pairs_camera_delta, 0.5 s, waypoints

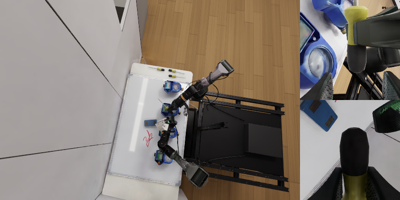R 145 70 1060, -65 60 47, -27 39 -88, 19. L 147 128 1040, 32 -71 62, 55 -40 -73, 43. Camera 1288, 0 -24 -97

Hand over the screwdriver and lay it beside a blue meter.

R: position x=-1 y=+0 z=-1 rotation rx=-0.2 ry=+0.0 rz=+0.1 grip=-19 | L: position x=+12 y=-32 z=+27 rotation rx=+0.8 ry=-0.7 rz=-1.8 grip=-1
